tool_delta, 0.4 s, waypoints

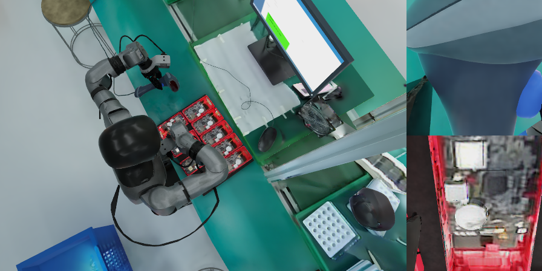R -79 1066 214, 0 100 -1, -51 1 86, 77. L -170 1030 453, 40 86 -32, 12 -39 -91, 53. Camera 1114, 0 97 22, 100 0 0

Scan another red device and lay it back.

R498500528500499498501 L500500500500500500458
